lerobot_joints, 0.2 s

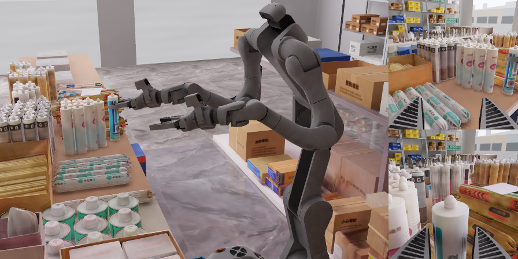R joints -52 6 -4 -121 4 -41 -44, 647 -379 178, 77 -59 -26, -61 -79 0, 62. L joints 68 26 -8 -143 -25 46 -26, 539 74 223, 74 -63 -25, -65 -76 0, 80. Base. Camera 912 1753 825, -28 -90 -34, -96 30 0
{"right_j1.pos": -51.6, "right_j2.pos": 6.4, "right_j3.pos": -3.6, "right_j4.pos": -120.6, "right_j5.pos": 4.5, "right_j6.pos": -40.7, "right_j7.pos": -44.1, "right_grip.pos": 52, "left_j1.pos": 67.8, "left_j2.pos": 25.9, "left_j3.pos": -7.7, "left_j4.pos": -142.8, "left_j5.pos": -24.8, "left_j6.pos": 45.6, "left_j7.pos": -26.2, "left_grip.pos": 67, "forward.pos": 0.0, "left.pos": 0.0, "turn_left.pos": 0.0}

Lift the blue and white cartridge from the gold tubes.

{"right_j1.pos": -51.6, "right_j2.pos": 6.4, "right_j3.pos": -3.6, "right_j4.pos": -120.6, "right_j5.pos": 4.5, "right_j6.pos": -40.7, "right_j7.pos": -44.1, "right_grip.pos": 51, "left_j1.pos": 67.8, "left_j2.pos": 25.9, "left_j3.pos": -7.7, "left_j4.pos": -142.8, "left_j5.pos": -24.8, "left_j6.pos": 45.6, "left_j7.pos": -26.2, "left_grip.pos": 68, "forward.pos": 0.0, "left.pos": 0.0, "turn_left.pos": 0.0}
